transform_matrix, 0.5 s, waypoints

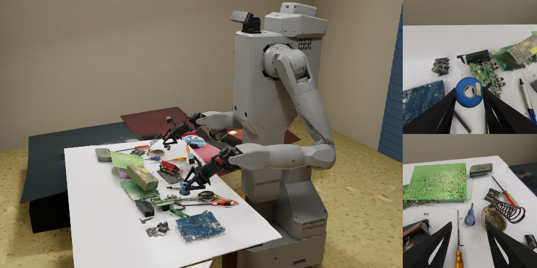R 466 -262 116, 82 -21 -53, -24 -97 1, 62. L 536 325 141, 77 -25 -59, -24 -97 11, 46. Camera 991 1686 888, -33 -88 -34, -93 36 0
right matrix: 0.519 -0.242 0.820 0.466 -0.121 -0.970 -0.209 -0.262 0.846 0.009 -0.533 0.116; gripper: 0.062
left matrix: 0.594 -0.237 0.769 0.536 -0.058 -0.966 -0.253 0.325 0.802 0.105 -0.588 0.141; gripper: 0.046

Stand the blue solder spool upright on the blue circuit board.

right matrix: 0.615 -0.381 0.690 0.476 -0.254 -0.925 -0.284 -0.268 0.746 -0.001 -0.666 0.083; gripper: 0.049
left matrix: 0.625 -0.260 0.736 0.521 -0.076 -0.959 -0.275 0.460 0.777 0.116 -0.619 0.111; gripper: 0.034
